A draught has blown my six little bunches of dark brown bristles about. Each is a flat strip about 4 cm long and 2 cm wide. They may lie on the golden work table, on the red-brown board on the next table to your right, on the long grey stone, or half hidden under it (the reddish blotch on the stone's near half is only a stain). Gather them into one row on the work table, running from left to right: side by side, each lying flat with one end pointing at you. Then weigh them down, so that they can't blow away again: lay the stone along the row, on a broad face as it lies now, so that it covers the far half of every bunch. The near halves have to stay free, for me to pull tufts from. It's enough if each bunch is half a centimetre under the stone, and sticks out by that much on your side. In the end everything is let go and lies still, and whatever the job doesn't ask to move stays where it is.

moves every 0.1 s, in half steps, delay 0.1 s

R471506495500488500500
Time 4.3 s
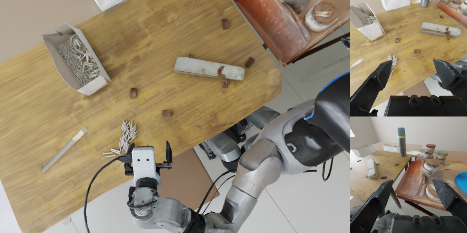C581 R616647339426527562564503576083e650660278 L479653260498560580600498504082e520640207

R442512489500474500500
R450512490500478498500
R443512487499476496500
R431514485499474496500
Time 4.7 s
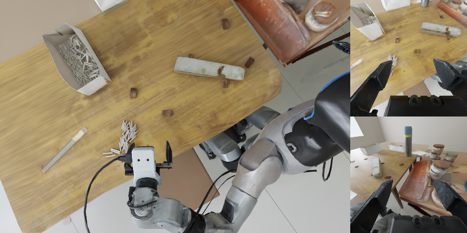C581 R610649338420527554557503582083e649662280 L479653260498560580600498504082e520640207

R418516481499468496500
R418520481495468497500
R416520479495470495500
R414522479495470495500
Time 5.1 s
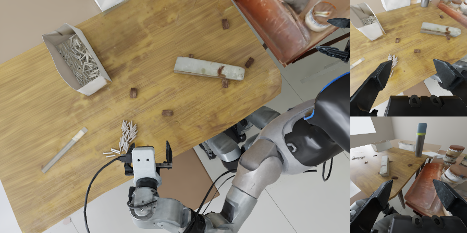C581 R597651336413529540542501591083e648662286 L479653260498560580600498504082e520640207

R438518481495478495500e500490528
R441518483495482493500e501486530
R430516483497480494500
R418516479497476494500
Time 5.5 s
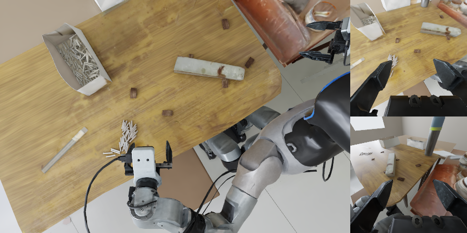C581 R585654334410533528530501595083e648661292 L479653260498560580600498504082e520640207

R441518483495482495500
R442520481494484491500
R434520482496486488500
R420522478496482488500
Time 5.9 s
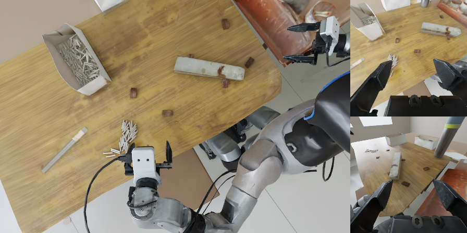C581 R573656331409537518520500598083e645660302 L479653260498560580600498504082e520640207

R445522482493488491500
R445524484492490489500e477474546
R435520484496490488500e465468558
R420520480496488486500
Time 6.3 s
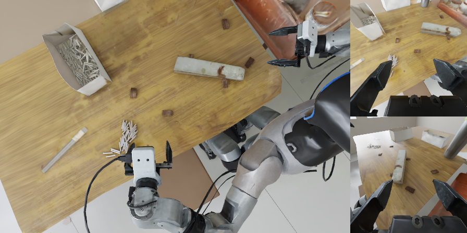C581 R562659329410543511512500599083e640656312 L479653260498560580600498504082e520640207

R445522482494492489500
R447528484494494485500
R439526485496496485500
R425524484497494482500
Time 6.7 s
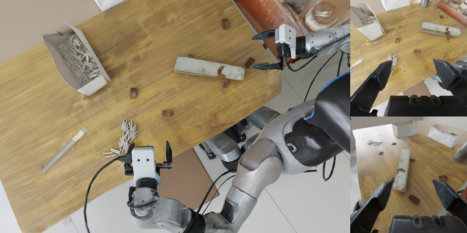C581 R550662326413549506507500600083e630653322 L479653260498560580600498504082e520640207

R449526488496496485500
R450526490497498482500
R442522491499500482500
R431516487501498482500
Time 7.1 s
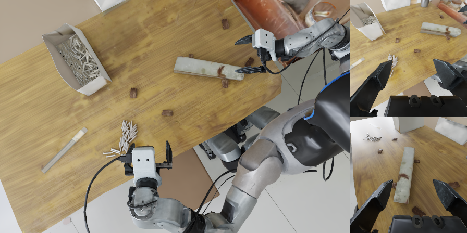C581 R539666324418557503504501600083e616652329 L479653260498560580600498504082e520640207

R459516494500500486500
R465512495500502488500
R465506495500502490500
R460500492501500492500
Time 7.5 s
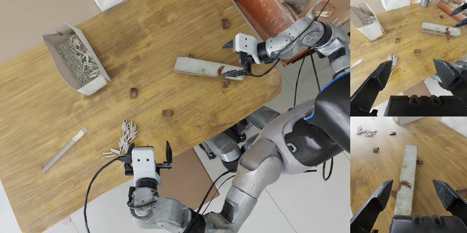C581 R531670323424565503505501600083e605651331 L479653260498560580600498504082e520640207

R469500497503502493500e455498495
R475498496e465500495
R479492497504500497500
R481488505
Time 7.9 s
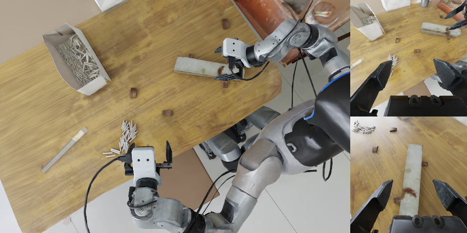C581 R526673321428569503505502600083e597651330 L479653260498560580600498504082e520640207

R479492497504498499500
R479494497502498500500
R480492499
R482490499504500501500
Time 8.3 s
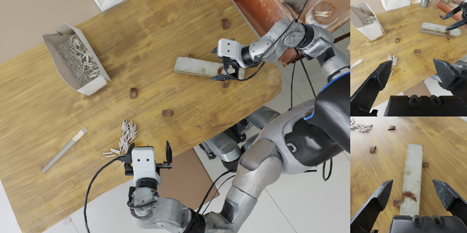C581 R524674321430571503506502600083e594650330 L479653260498560580600498504082e520640207

R486486498
R489482498
R492480499
R491480497503498506500
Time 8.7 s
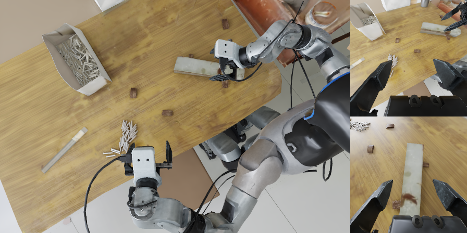C581 R523675321431572504507501600083e593650329 L479653260498560580600498504082e520640207

R492480499503498506500
R492480499503498506500
R492480499503498506500
R492480499503498506500
R491480497503498506500
R492480499503498506500
R492480499505498505500
R492480499505498505500
R492480499503498506500
R491480497503498506500
R491480497503498506500
R492480499503498506500
R491480497503498506500
R492480499503498506500
R492480499503498506500
R492480499505498505500
R492480499503498506500
R492480499503498506500
R491480497503498506500
R491480497503498506500
R492480499505498505500
R488492498504506501500
R482504499504514499500
R482512499502512500500
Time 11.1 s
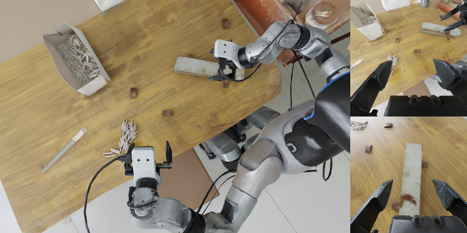C581 R522676322431572507510500600083e592650329 L479653260498560580600498504082e520640207

R488516498502506502500
R490516502
R490514500505500505500e494526487
R489502498503498506460e492520489
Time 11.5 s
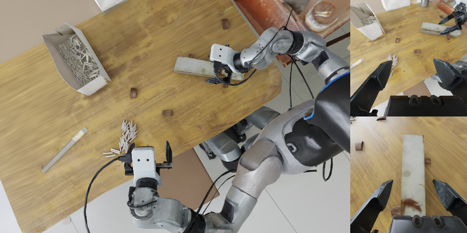C581 R522682321434574509515501599083e591654328 L479653260498560580600498504082e520640207

R490488500505498505460
R491478506505498505460
R490480500503498506460
R489480496503496506460
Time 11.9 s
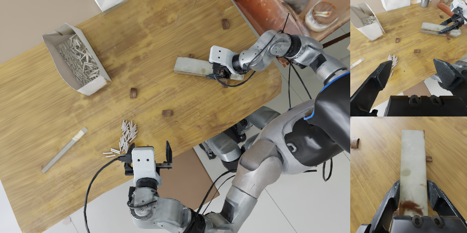C581 R521684321434574510515500599047e591656326 L479653260498560580600498504082e520640207

R489480496503496506460
R489480496503496506460
R489472496503496506490
R489464496503496506490
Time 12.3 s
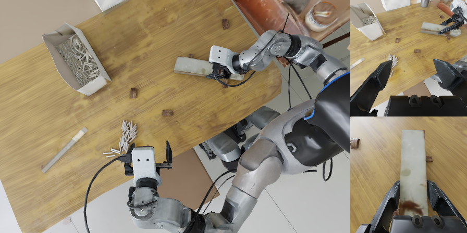C581 R521684321434574510515500599047e591656326 L479653260498560580600498504082e520640207

R489448496503494506490
R489434496503492508490
R485420496502488512490
R481410497502484514490
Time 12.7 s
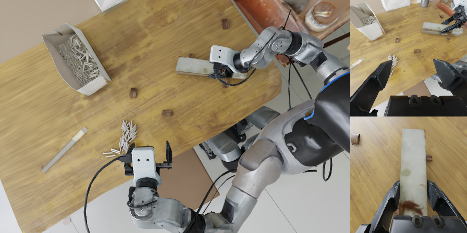C581 R523682321437577508512499599046e590654327 L479653260498560580600498504082e520640207

R479424495502488514490
R481446493500492514490
R483458493500496514490
R481458495502498514490
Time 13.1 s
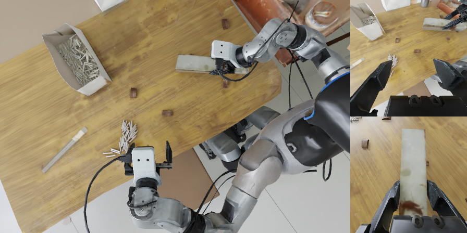C581 R523677321436577505506499600046e589649328 L479653260498560580600498504082e520640207

R482458499502500514490
R482458499502500514490
R481458495502498514490
R481458497502498514490
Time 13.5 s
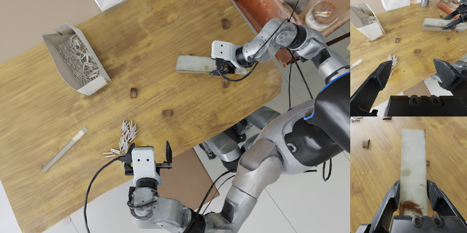C581 R523677321437577505506499600046e590649329 L479653260498560580600498504082e520640207

R500452514502498514490
R521448531502498514490
R538448549504500514490
R540452548504498515490
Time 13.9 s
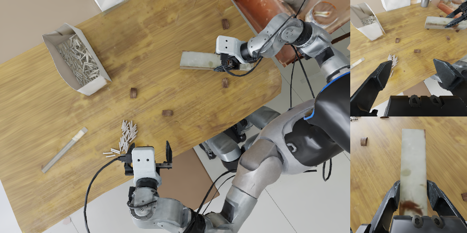C581 R528676325437578504507501600046e594649330 L479653260498560580600498504082e520640207

R528454538504498515490
R529454542507502517490e556470509
R532454546507504517490e560466507
R525456545507504517490
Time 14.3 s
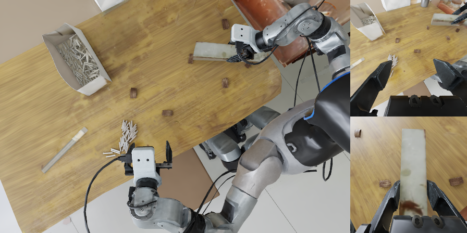C581 R539675333438578504509502600046e604647332 L479653260498560580600498504082e520640207

R523460541506506515490
R525456545507508517490
R524452551509512519490
R525452555511516518490
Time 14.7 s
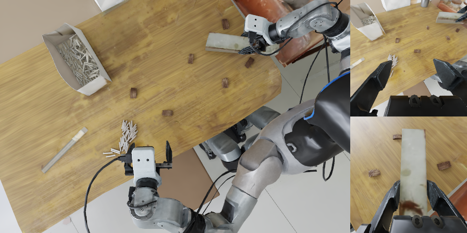C581 R549677341440580507516503599046e615645331 L479653260498560580600498504082e520640207

R525452553509516519490
R522452551511516518490
R526454559513520516490
R526452563513524518490
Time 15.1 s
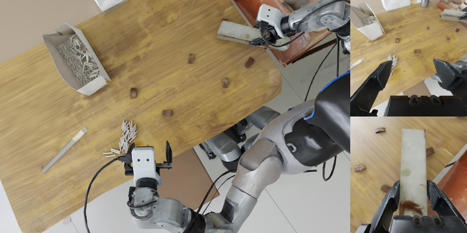C581 R558678348441580514528504596046e623644329 L479653260498560580600498504082e520640207

R524452561513524518490
R528454564515528516490
R529454566515530516490
R522452559515526516490
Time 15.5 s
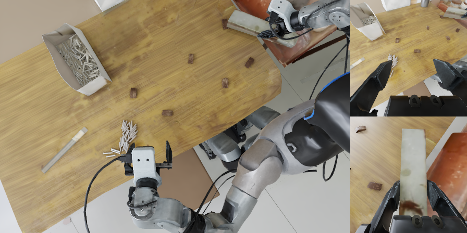C581 R568679357445580524543503590046e628644326 L479653260498560580600498504082e520640207

R524452561515528516490
R526454561515532516490
R528456564515534516490
R526456563516534514490
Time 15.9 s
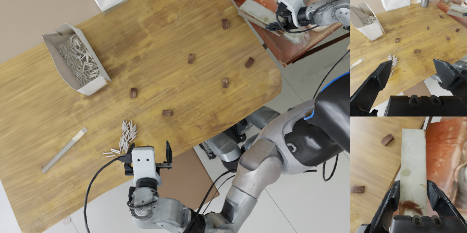C581 R577681364452580535560502580046e631644324 L479653260498560580600498504082e520640207

R512454553517526516490
R503456544517520516490
R491470534515512516490
R484482529514506514490
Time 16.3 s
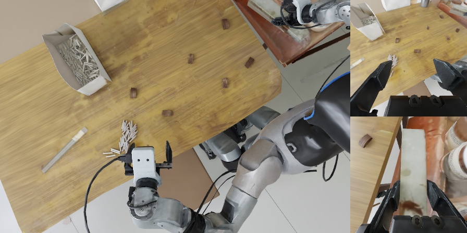C581 R583683370458580543572500570046e633645323 L479653260498560580600498504082e520640207

R479476524516500514490
R480474525518500513490
R480472525518500511490
R479476524516500512490
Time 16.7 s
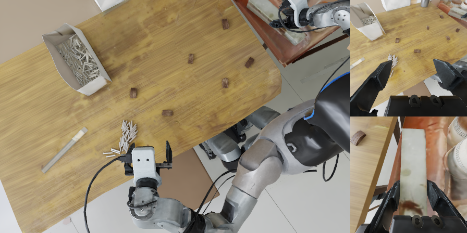C581 R582687370457579543573502568046e633647322 L479653260498560580600498504082e520640207

R481474519514498510490
R485476519513498508490
R484478517513498506490
R484480517511500508490
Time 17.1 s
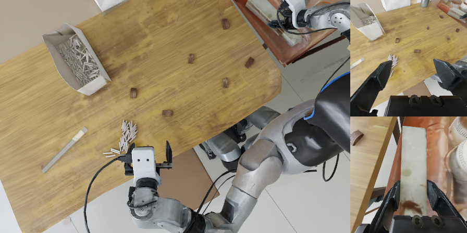C581 R582689371456578545573502568045e633649322 L479653260498560580600498504082e520640207

R484484515511500508490
R486486512509498507490
R489486510507498505490
R491486507505498503490
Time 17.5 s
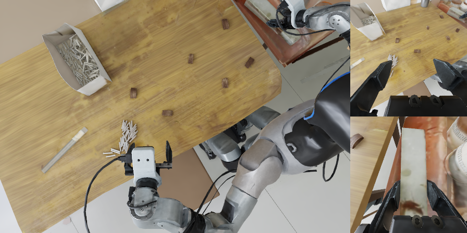C581 R581689372455576547573501568045e633649322 L479653260498560580600498504082e520640207

R491486507505498503529
R491486506505498503529
R491486506505500503523
R491482507507500503505
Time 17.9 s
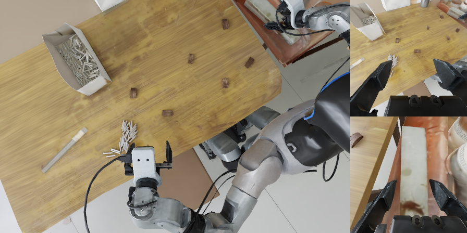C581 R581689372454576546573502569070e633650322 L479653260498560580600498504082e520640207

R491480507507498503500
R491480507507498505500
R491480507507498505500
R491480507507500503500
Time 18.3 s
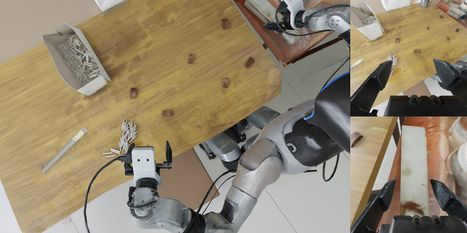C581 R581690372455576547573502568072e633650322 L479653260498560580600498504082e520640207

R491478507507498503500
R491478507505498503500
R489478508505498505500
R491478507507498503500
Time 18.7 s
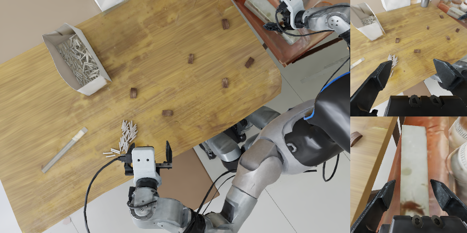C581 R581690372455576547573502568072e633650322 L479653260498560580600498504082e520640207

R493480507507500503500
R491480507507500503500
R491480507505498503500
R491480507505498505500
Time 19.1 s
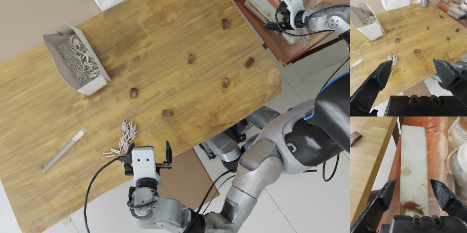C581 R581690372455576547573501568072e633650322 L479653260498560580600498504082e520640207

R491480507505498505500
R493480507507500503500
R493478509507500503500
R491478507507500503500
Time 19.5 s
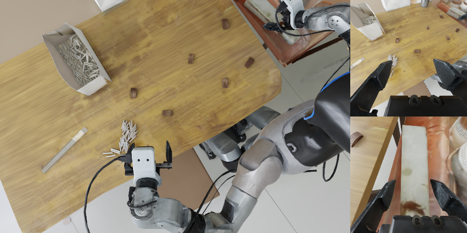C581 R581690372454576547573502568072e633650322 L479653260498560580600498504082e520640207

R491478507505498503500
R491478507507498503500
R491478507507498505500
R491480507507498505500
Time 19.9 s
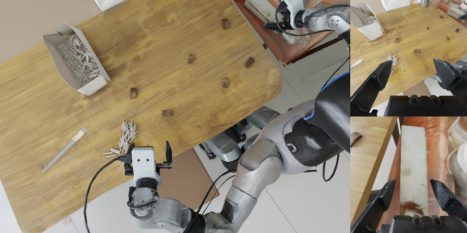C581 R581690372455576547573501568072e633650322 L479653260498560580600498504082e520640207

R491478507505498505500
R491476509507500505500
R493478509507500503500
R491478509507500503500
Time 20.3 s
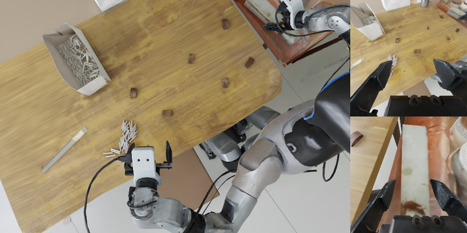C581 R581690372454576547573502569072e633650322 L479653260498560580600498504082e520640207

R491478509507498503500
R491478507507498503500
R491478507505498503500
R491478507505500503500
R493460507505500503500
R493440507507500503500
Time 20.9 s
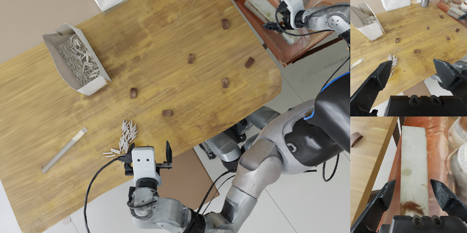C581 R581689372455576547573501568072e633649322 L479653260498560580600498504082e520640207

R491418506505498505500
R490410504505498505500
R466432487503490504500
R441458471500484502500
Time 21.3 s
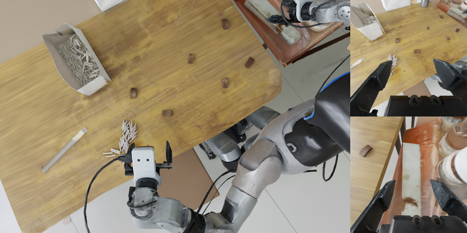C581 R580679373455575548573500569072e632645324 L479653260498560580600498504082e520640207

R436474470500484500500
R436484464498482498500
R431486462500482498500
R427488459500480498500
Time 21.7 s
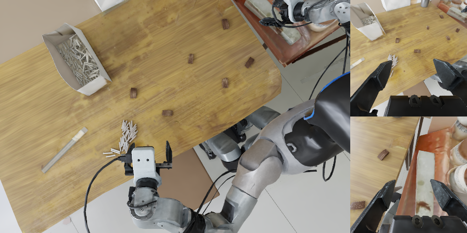C581 R570676367452577542566500575072e626645327 L479653260498560580600498504082e520640207

R427488461500480498492
R425488461500478498492
R427490461500480498495
R427492461500480498500
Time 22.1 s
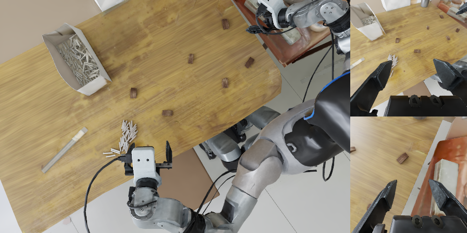C581 R557676360449578535556500583065e617646330 L479653260498560580600498504082e520640207

R427490461500480498500
R427490463500480498500
R427490463501480496500
R425492463501480496500
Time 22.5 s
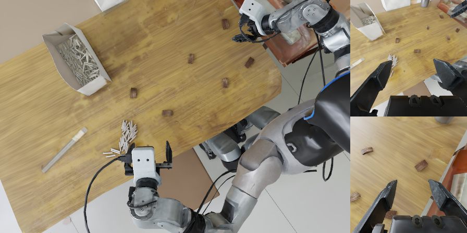C581 R544677352447581526545501589065e607646332 L479653260498560580600498504082e520640207

R428490465504482497500
R430492469504482497500
R428490467502482498500
R426490469504482497500
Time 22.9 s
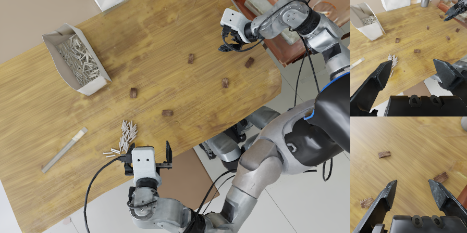C581 R532679344447583518534501594065e595644331 L479653260498560580600498504082e520640207

R426490467504482497500
R429490471504482499500
R437488476504484499500
R447488484504488499500
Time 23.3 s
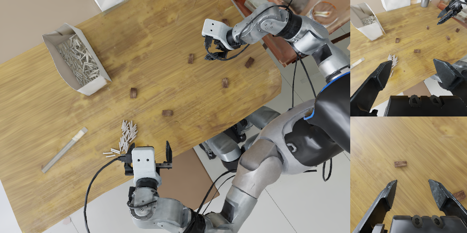C581 R520680337448585511523502597065e584640328 L479653260498560580600498504082e520640207

R455488487504490501500
R462486490506492501500
R468484491506492501500
R473482494507494503500
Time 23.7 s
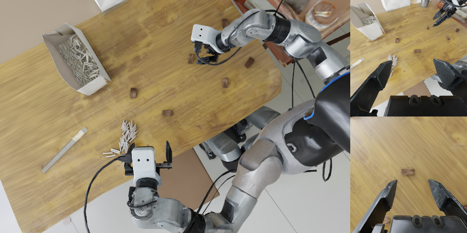C581 R514681334449586508518502598065e577637324 L479653260498560580600498504082e520640207

R477484498505494503500
R477482496505494503500
R477480494507494503500
R477482494507494503500
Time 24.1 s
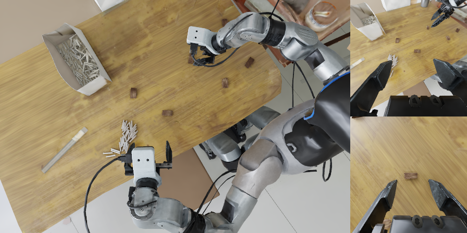C581 R511681333450586506516502599065e574636321 L479653260498560580600498504082e520640207

R477482494505494503500
R481482497505496503500
R488480502507498503500
R490480502507498503500
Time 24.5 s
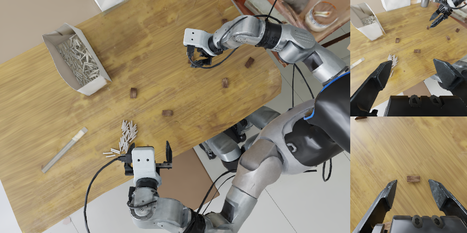C581 R509681332450586505514502599065e572635319 L479653260498560580600498504082e520640207

R490480500507496503500
R490480500507496503500
R490480500507496503500
R490480500507498505500
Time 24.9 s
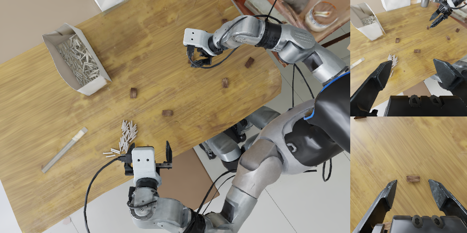C581 R509681332450586505514502599065e571635319 L479653260498560580600498504082e520640207

R490480500507498505500
R489480498505496505500
R490482500
R490482500
